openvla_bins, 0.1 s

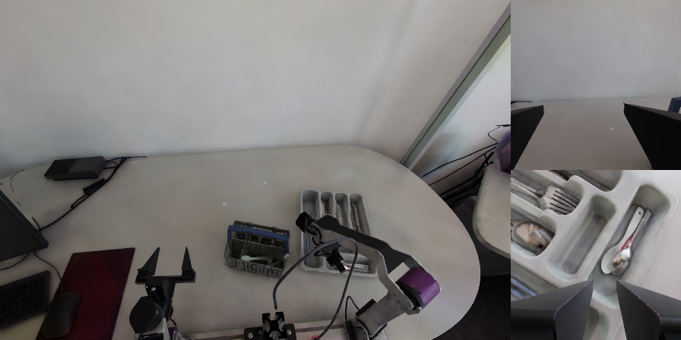R 280 318 820, 41 58 71, 38 59 -71, 25. L -258 252 694, -3 -77 64, 100 -2 2, 87. Camera 906, -2 -66 -75

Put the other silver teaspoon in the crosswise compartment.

122 125 124 130 115 126 133 128 128 128 128 128 128 255
